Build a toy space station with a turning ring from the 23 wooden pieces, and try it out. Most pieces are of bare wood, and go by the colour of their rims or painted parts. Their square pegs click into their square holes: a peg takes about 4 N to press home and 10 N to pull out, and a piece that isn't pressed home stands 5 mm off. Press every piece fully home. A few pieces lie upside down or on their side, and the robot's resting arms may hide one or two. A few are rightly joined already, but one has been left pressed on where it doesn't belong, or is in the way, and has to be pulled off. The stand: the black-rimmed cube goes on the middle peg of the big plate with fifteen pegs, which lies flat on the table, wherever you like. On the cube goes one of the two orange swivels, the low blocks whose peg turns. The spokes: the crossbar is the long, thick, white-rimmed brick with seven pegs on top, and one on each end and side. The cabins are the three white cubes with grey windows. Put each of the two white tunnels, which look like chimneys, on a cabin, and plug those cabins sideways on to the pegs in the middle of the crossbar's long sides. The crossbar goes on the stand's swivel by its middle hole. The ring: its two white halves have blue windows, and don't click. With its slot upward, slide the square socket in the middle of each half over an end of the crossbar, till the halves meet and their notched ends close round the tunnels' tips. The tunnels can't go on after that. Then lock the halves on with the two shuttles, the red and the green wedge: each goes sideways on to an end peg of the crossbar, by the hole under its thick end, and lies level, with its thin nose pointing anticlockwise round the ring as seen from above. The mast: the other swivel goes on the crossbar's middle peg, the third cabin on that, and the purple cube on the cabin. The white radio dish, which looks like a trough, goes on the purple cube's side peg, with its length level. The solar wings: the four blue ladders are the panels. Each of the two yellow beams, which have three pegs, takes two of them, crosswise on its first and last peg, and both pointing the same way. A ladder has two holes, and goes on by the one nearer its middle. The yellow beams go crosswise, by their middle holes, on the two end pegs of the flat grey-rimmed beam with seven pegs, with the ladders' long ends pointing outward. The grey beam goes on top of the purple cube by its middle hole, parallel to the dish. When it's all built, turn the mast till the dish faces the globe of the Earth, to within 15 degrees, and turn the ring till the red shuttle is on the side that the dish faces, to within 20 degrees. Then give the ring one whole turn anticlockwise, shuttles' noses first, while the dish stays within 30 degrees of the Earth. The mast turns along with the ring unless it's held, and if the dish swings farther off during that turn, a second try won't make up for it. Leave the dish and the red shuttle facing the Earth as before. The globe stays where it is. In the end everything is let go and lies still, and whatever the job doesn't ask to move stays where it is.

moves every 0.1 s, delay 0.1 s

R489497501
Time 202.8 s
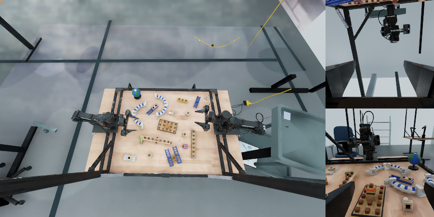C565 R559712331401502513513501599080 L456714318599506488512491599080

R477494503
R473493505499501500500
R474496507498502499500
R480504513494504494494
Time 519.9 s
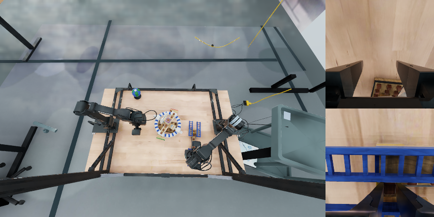C565 R560751266501600499513501599013 L457744324526597500504499600055

R501505501
R501505501501500499490
R502506502
R500500500500500500490
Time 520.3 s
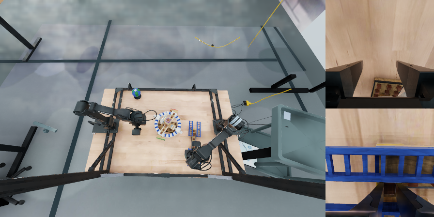C565 R560752266501600499513501599013 L457744324526597500504499600055

R500500500
hold
hold
R500500501
R500498500
R499499500500500499507
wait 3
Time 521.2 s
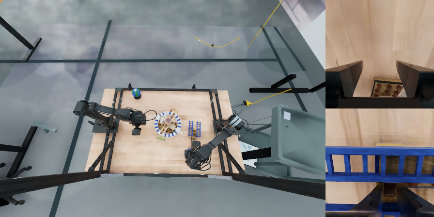C565 R560752266502600499513501599013 L457744324526597500504499600055

hold
R500500500500500500524
R500500500500500500524
R500500500500500500516
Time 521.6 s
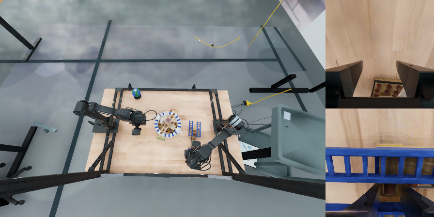C565 R560752266502600499513501599028 L457744324526597500504499600055

hold
hold
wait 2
R500489500
R501479500
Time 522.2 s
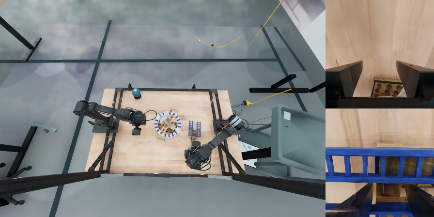C565 R559751266501600499513501599036 L458744324526597500504499600055

R500473500
R500474500
R503476511501499508500
R505478523502499515500
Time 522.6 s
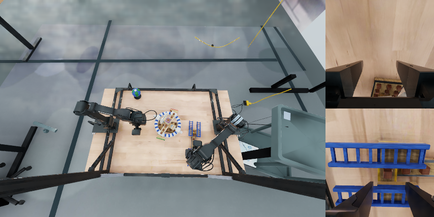C565 R560742267500600499513501599036 L458744324526597500504499600055

R506488529503499519500
R505496528503499519500
R505507528503500519500
R504511526502501517500
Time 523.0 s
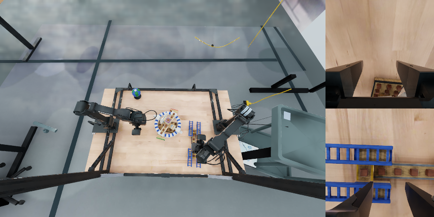C565 R562737277475597503511500599036 L458744324526597500504499600055

R503509518501501512500
R503509513500500508500
R503509511500500507500
R503511511501501505500
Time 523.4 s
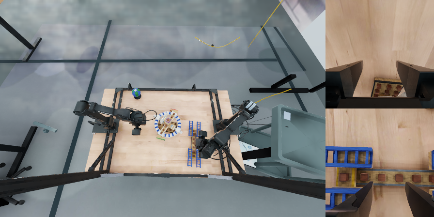C565 R563741285460592504511500599036 L458744324526597500504499600055

R502507508501501505500
R502506506500500504500
R501505505500500503500
R501504504
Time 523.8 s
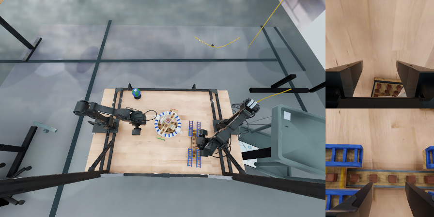C565 R564744288454589505512500599036 L458744324526597500504499600055

R501504504500501502500
R501504504500501503500
R501504504
R501503503500500502500
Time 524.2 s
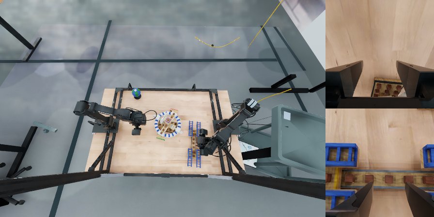C565 R565745289452587506512500599036 L458744324526597500504499600055

R501502502
hold
hold
hold
